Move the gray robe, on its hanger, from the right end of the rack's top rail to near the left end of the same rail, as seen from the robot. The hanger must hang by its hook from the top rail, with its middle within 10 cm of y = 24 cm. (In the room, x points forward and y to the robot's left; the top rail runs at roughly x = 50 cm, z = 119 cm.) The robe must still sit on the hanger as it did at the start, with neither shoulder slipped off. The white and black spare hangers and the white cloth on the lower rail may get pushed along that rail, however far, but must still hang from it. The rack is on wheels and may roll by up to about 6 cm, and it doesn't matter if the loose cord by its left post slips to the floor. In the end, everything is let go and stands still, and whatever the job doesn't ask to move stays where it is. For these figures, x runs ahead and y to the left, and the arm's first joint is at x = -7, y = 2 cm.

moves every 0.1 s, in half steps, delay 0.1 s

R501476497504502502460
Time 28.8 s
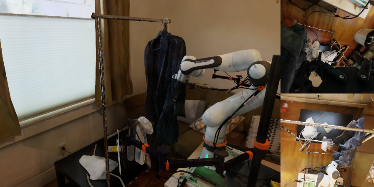C517 R564620563474596487463478410088e656543476

R502454496505506504460
R504408492511510509460
R508370487515514512468
R512342482519518514478
R516330480520520516488
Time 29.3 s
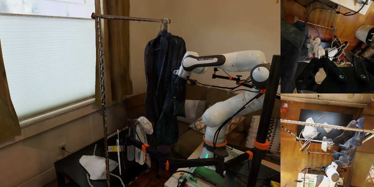C517 R564609563470595493461481410052e658546473

R515330483520520516500
R514334486518520517500
R512336492517520515500
R509340496514520514500
R507340500514518514500
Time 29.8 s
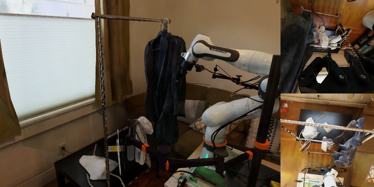C517 R566576563459590512452490413044e662555464

R506340506514518514500
R505340511514518514500
R504340514513518513500
R503342522513520513500
R498342530512520511500
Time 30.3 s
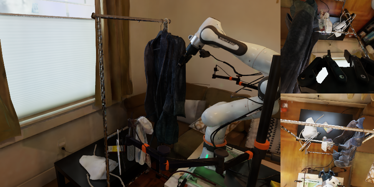C517 R568547565451582528444495418044e660554463

R494344542514520510500
R493344550514520510500
R490346562514520510500
R490346572515520512500
R486348584517520511500
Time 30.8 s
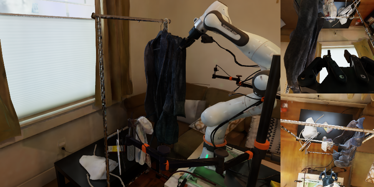C517 R568522570447575540437497423044e655549465

R484350592518522512500
R480354604518522512500
R481360613518522512500
R479368624518522512500
R477376632518522512500
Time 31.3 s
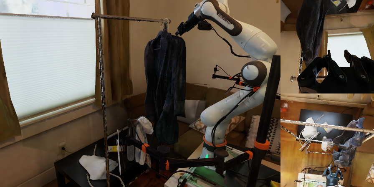C517 R566498584445564554429499430044e645540474

R478398630517520511500
R478416622515520509500
R479428614514518510500
R486446584510514508500
R486454581510514508500
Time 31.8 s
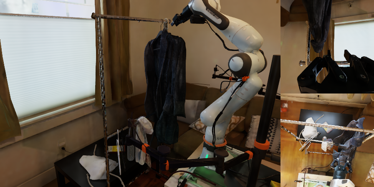C517 R561483604447555565423500437044e636533485

R487456585512514507500
R483458595513514508500
R488466580512512507500
R484474585508510504500
R483478583504508502500
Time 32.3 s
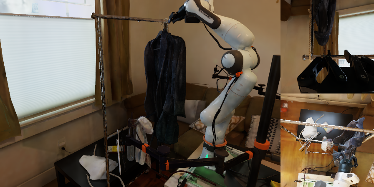C517 R557479619448548571419500441044e630530493

R483478583503506501500
R482478579
R484478563
R484478552
R484478542
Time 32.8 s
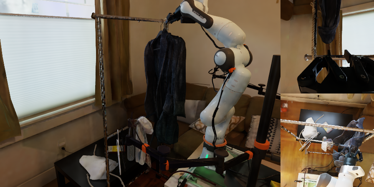C517 R556479629451549572417500444044e625528500

R485480536
R486482533
R487484530
R487486528
R487486528
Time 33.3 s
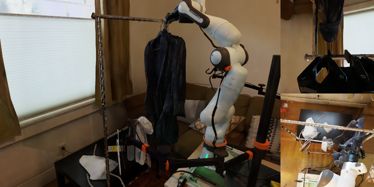C517 R554478635452549573417500445044e622528505

R486486526504496502500
R490484521504496502500
R491484515504496502500
R493484512504496499500
R493484507504496499500
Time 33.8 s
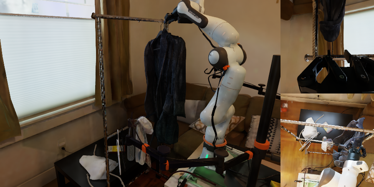C517 R553478637451548573417499445044e621528507

R493486507504496499500
R493486507
R493490507
R496492508
R498496504
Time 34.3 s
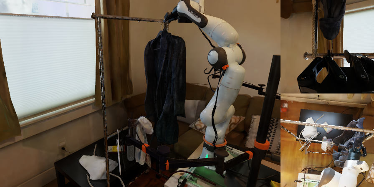C517 R552477638450547573418500443044e620528508

hold
hold
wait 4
R490518521
R480532542
R472542559
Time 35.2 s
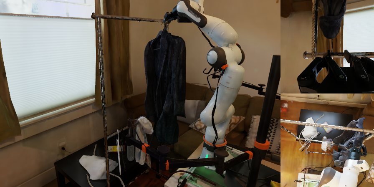C517 R552477640450547573418500443044e619528510

R474540555
R475536550
R478528539
R481522529
R484516523
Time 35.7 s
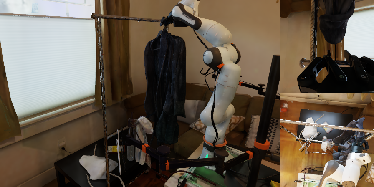C517 R547483649450547573418500443044e616528514

R486514519
R488510518
R489510517
R490510518
R490508518
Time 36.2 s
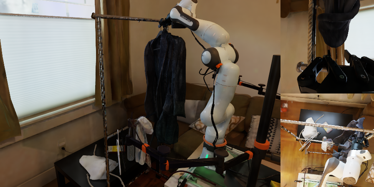C517 R544486652450547573418500443044e614529516

R491506515
R495502511
R497500507
R498498504
R499498503
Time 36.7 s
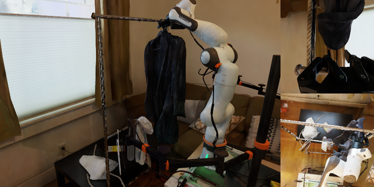C517 R543487654450547573418500443044e613529517

R499498503
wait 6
R500500500500500500460
R500500500500500500460
R500500500500500500460
R500500500500500500468
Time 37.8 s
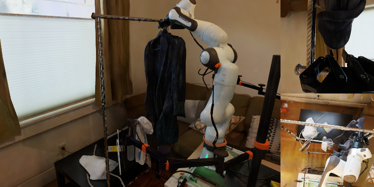C517 R543487654450547573418501443027e613529518

R500500500500500500478
R500500500500500500488
R499500498498498501495
hold
hold
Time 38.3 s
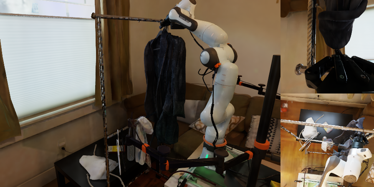C517 R543487654450547573418500443005e613529518

hold
hold
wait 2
R499488498
R499478498
R500478500
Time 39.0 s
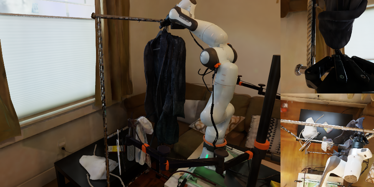C517 R543487654449548572418500443005e613529518

R500478500
R498478501
R498478501
R498478501506502501496
R500478500506502501496
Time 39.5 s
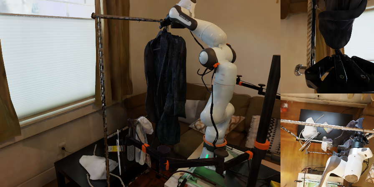C517 R543487654450549571418500442005e612529520

R502478499506502501496
R503478498
R505480497
R505482497
R504488499
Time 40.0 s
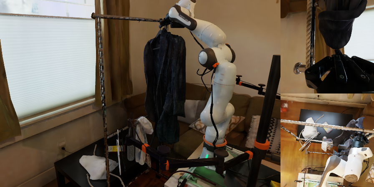C517 R543485654450548572418500442005e612529520

R504494499
hold
hold
hold
R498502497
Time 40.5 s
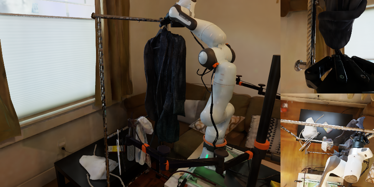C517 R543484654450547572418501443005e612529520

R496504493
R489504483
R482506476
R472506461
R463506448
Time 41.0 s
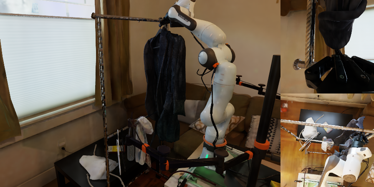C517 R542484653451547573418502443005e612529520

R452504431
R444504419499498506496
R436504410499498506496
R434504407499498506496
R448504424
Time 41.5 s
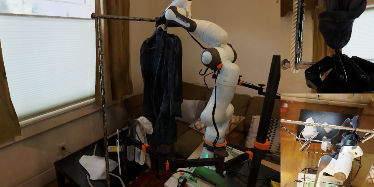C517 R532484642451547573417502444005e613528514

R450504425
R449504426
R457504435
R451506429
R449506426
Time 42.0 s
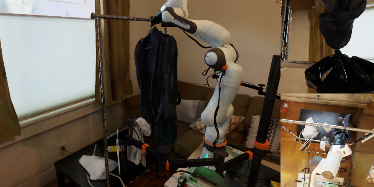C517 R522483630450547573418502443005e614528509

R455506436
R452506431
R450506428
R459506438
R453506433
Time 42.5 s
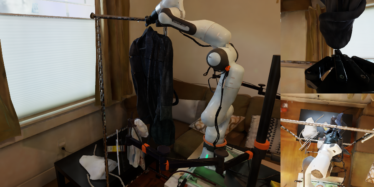C517 R512484619450546573418501443005e614528507

R451506429
R462504439
R459504434
R458504432
R468504444
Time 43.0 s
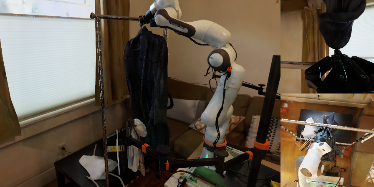C517 R503484609448546572419500442005e613528505

R464502442
R463502440496504498496
R471502452498504497496
R463504448496504498496
R456504448495504496496
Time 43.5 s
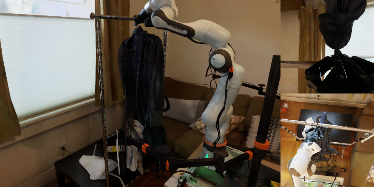C517 R493484596447545572419500441005e612528503

R463506458495504496496
R455504453495504496496
R451504451496504498496
R459502460498506497496
R454502456498504497496
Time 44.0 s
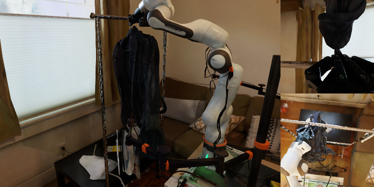C517 R485484585448545572419500441005e609528504

R451502451498504497496
R460502462496504498496
R456502455496504498496
R454502456496504498496
R465500468498504497496
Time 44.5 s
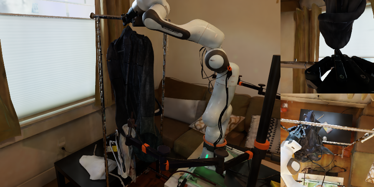C517 R475484574448545572419500442005e602529506

R466502470
R471500474496504498496
R478500481498504497496
R480500480
R482502483
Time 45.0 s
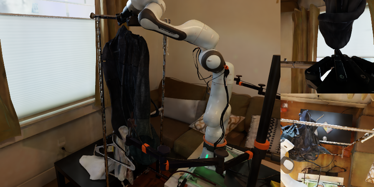C517 R469484568448545572419499442005e597531508

R487502487
R491506489
R493508493
R498512497
R502518496499504496496
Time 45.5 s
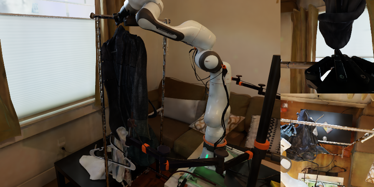C517 R466484565448546572419499442005e593532509

R506522498499504496496
R506526498499504496496
R508524497
R511518498
R512512497
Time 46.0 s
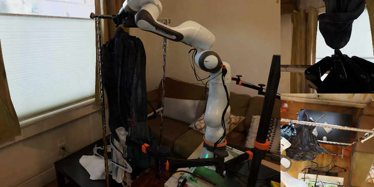C517 R465487565448547572418498442005e593532509

R513508498
R513506498
R513506498
R513506498
R513504501
R511504502
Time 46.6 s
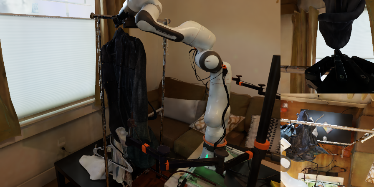C517 R466487564449547572418499443005e594531509

R508504504
R505504504
R501506502
R498506501
R497506499
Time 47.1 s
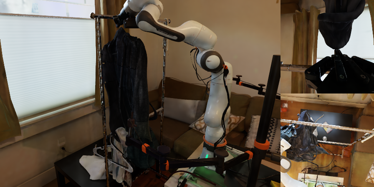C517 R467487565450546573418500443005e595531508

R497506499
R497504499497500499540
R497504499499500498540
R499504498499500498539
R496510498498500497529
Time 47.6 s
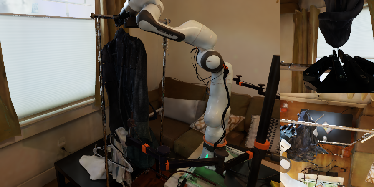C517 R468486564449545573418500443024e595531508

R501506487498500497520
R511498473498500497511
R528478448
R546460424
R555444416
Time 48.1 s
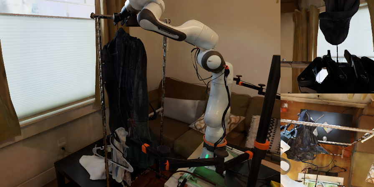C517 R470483560449545573418499443045e596531507

R556434418
R541438442
R521446467
R497472492494498494500
R479500509492496496500
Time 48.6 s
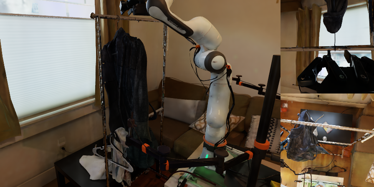C517 R482468546450542576417501445045e592532504

R472520519489496495500e431528505
R477524520492496496500
R488516510494498494500
R494512502497498495500e476512499
R497508499e482510498
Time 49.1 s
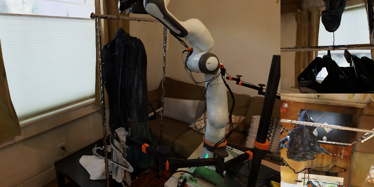C517 R478470548450546573417500444045e584535504

hold
R504500507
R506498506
R505498504
R504500502
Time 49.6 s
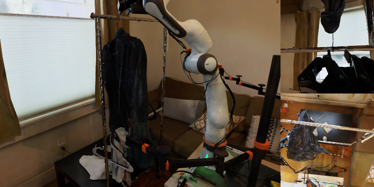C517 R478471548450547572418500443045e582536504

hold
hold
hold
hold
R502498496
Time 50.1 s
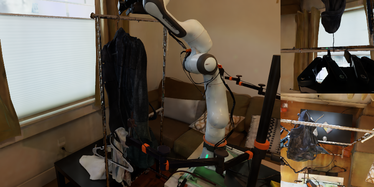C517 R478471549450547572418500443045e582536504

R503498498
R503498498
hold
hold
hold
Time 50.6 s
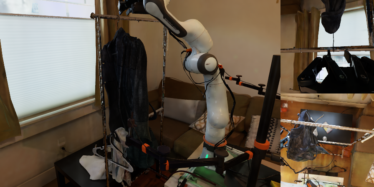C517 R478471548450547573418500443045e583536504

hold
R497500502
R497498502
hold
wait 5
R496500501
